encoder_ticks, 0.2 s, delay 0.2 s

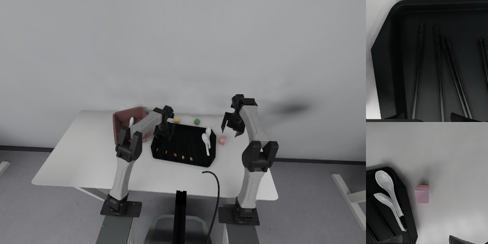R joints 3 121 121 -81 2 21, 400 -271 166, 17 -2 -98, -31 -95 -4, 74. L joints -22 131 112 -62 -2 -13, 407 133 48, 15 -2 -99, -15 -99 0, 72. Camera -100 -10 883, 62 2 -78, 6 -100 2
2078,3426,3430,1130,2068,2282,74,1802,3542,3320,1344,2023,1901,72

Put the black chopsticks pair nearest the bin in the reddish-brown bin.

2078,3426,3430,1130,2068,2282,74,1802,3549,3300,1371,2025,1900,73
